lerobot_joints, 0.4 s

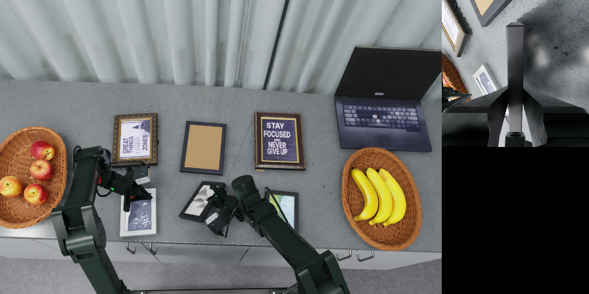R joints 26 88 47 -9 -26 -109, 303 -9 83, 30 65 -70, -44 -56 -71, 16. L joints 11 117 85 -82 42 94, 314 191 87, -17 -73 -66, 92 12 -37, 0. Camera -8 2 1135, 43 -4 -90, -1 -100 4
{"right_j1.pos": 26.1, "right_j2.pos": 88.3, "right_j3.pos": 46.9, "right_j4.pos": -8.9, "right_j5.pos": -26.4, "right_j6.pos": -109.3, "right_grip.pos": 19, "left_j1.pos": 10.6, "left_j2.pos": 116.7, "left_j3.pos": 84.9, "left_j4.pos": -82.3, "left_j5.pos": 42.0, "left_j6.pos": 93.8, "left_grip.pos": 0}

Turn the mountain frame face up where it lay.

{"right_j1.pos": 25.6, "right_j2.pos": 88.8, "right_j3.pos": 42.1, "right_j4.pos": -3.5, "right_j5.pos": -31.2, "right_j6.pos": -122.3, "right_grip.pos": 40, "left_j1.pos": 10.6, "left_j2.pos": 116.7, "left_j3.pos": 84.9, "left_j4.pos": -82.3, "left_j5.pos": 42.0, "left_j6.pos": 93.8, "left_grip.pos": 0}
